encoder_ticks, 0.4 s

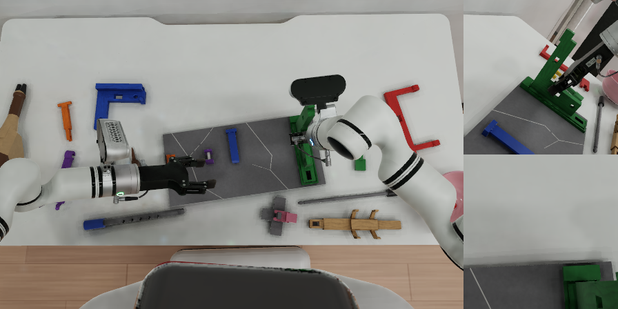R joints 34 108 -120 -81 29 78 40, 361 -155 55, 23 3 -97, 13 -99 0, 14. L joints -15 -91 130 61 44 55 -97, 269 74 129, 14 -88 -46, -77 -39 51, 59. Camera 145 3 861, 22 1 -98, -2 -100 -2
2440,3282,687,1130,2376,2932,2499,14,1879,1012,3532,2745,2554,2679,942,59

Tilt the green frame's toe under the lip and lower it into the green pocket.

2439,3282,685,1133,2375,2927,2499,28,1879,1012,3532,2745,2554,2679,942,59
